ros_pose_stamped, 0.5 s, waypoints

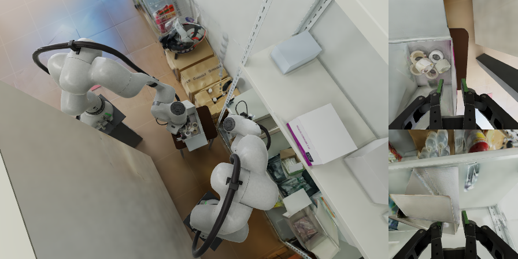R 553 -312 859, 53 -26 -81, 43 90 0, 42. L 244 11 838, -5 3 -100, -86 50 6, 40. Camera 73 -277 2141, 17 15 -97, 66 -75 -1
right_pose: {position: {x: 0.5531, y: -0.3125, z: 0.8595}, orientation: {x: 0.210, y: 0.928, z: -0.070, w: 0.299}}
right_gripper: {position: 0.0419}
left_pose: {position: {x: 0.2443, y: 0.0105, z: 0.8384}, orientation: {x: 0.500, y: -0.866, z: -0.024, w: 0.016}}
left_gripper: {position: 0.0398}

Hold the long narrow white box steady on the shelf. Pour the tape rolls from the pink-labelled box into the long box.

right_pose: {position: {x: 0.5574, y: -0.3112, z: 0.8558}, orientation: {x: 0.212, y: 0.927, z: -0.067, w: 0.301}}
right_gripper: {position: 0.0000}
left_pose: {position: {x: 0.2467, y: 0.0106, z: 0.8300}, orientation: {x: 0.507, y: -0.862, z: -0.016, w: 0.010}}
left_gripper: {position: 0.0013}
